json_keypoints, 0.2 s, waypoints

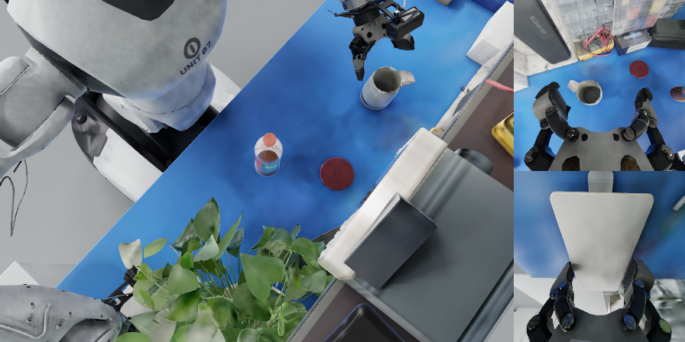R 269 -472 27, 0 0 -100, 100 3 0, 89. L 358 343 193, 80 -23 -56, -27 -96 0, 120. Camera 432 -190 1050, -15 18 -97, 76 65 0
{"right": {"points": [268.8, -472.2, 147.4, 214.1, -473.2, 27.5, 323.0, -470.3, 27.3]}, "left": {"points": [261.9, 370.3, 260.2, 338.8, 275.7, 193.3, 376.9, 410.7, 193.3]}}

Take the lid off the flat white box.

{"right": {"points": [268.7, -472.4, 167.4, 221.4, -473.0, 47.4, 315.7, -470.6, 47.4]}}
